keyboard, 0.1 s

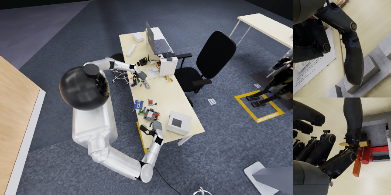R 34 1010 334, -34 94 2, 6 0 100, 37, tips 22 90 51, 6 151 132, -22 87 78, -43 102 82, -63 120 75. L -73 1011 909, -20 96 21, -94 -25 23, 25, tips 20 -60 63, 14 -133 135, -18 -101 59, -38 -117 63, -56 -130 67. Camera 1081, 0 83 56, 100 0 0

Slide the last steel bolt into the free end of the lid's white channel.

R> z2 L> d3 f3 s2 k1 l4 z7
